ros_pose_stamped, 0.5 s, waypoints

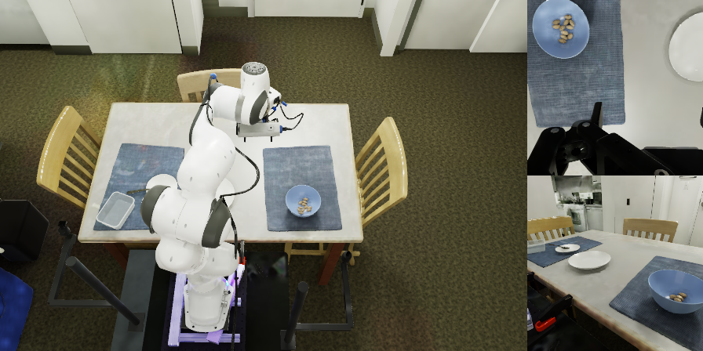R 432 -168 405, 1 -3 -100, -3 100 -3, 88. Camera -462 -212 1563, 54 1 -84, 4 -100 1
pose: {position: {x: 0.4315, y: -0.1684, z: 0.4051}, orientation: {x: -0.013, y: 1.000, z: -0.016, w: 0.003}}
gripper: {position: 0.0876}

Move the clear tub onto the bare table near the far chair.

pose: {position: {x: 0.4118, y: -0.0883, z: 0.3623}, orientation: {x: 0.015, y: 1.000, z: -0.004, w: 0.003}}
gripper: {position: 0.0401}
